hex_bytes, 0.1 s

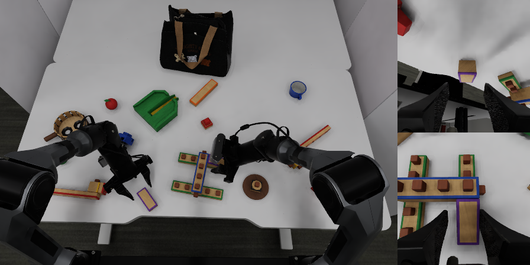R 58 812 296, -55 83 8, 19 2 98, 47. L -170 786 207, 31 86 -40, 79 1 62, 54. Camera 848, 0 90 45, 100 0 0

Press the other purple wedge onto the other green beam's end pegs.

7EF7FA7457F47F480E83B80080080080080080074F
